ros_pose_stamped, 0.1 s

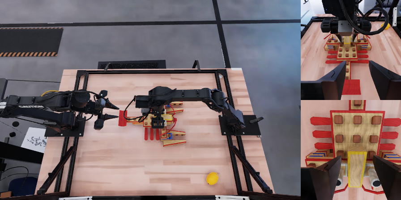R 22 -23 125, 0 1 -100, 100 1 0, 49. L -3 174 240, -2 -86 -50, -100 1 1, 36. Camera -301 15 1024, 42 0 -91, -1 -100 0
right_pose: {position: {x: 0.0219, y: -0.0229, z: 0.1249}, orientation: {x: -0.705, y: -0.710, z: -0.006, w: 0.004}}
right_gripper: {position: 0.0488}
left_pose: {position: {x: -0.0034, y: 0.1735, z: 0.2400}, orientation: {x: 0.611, y: -0.615, z: 0.346, w: 0.359}}
left_gripper: {position: 0.0365}

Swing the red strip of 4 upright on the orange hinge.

right_pose: {position: {x: 0.0223, y: -0.0176, z: 0.1321}, orientation: {x: -0.705, y: -0.709, z: -0.016, w: 0.013}}
right_gripper: {position: 0.0490}
left_pose: {position: {x: -0.0028, y: 0.1788, z: 0.2408}, orientation: {x: 0.611, y: -0.615, z: 0.345, w: 0.359}}
left_gripper: {position: 0.0368}
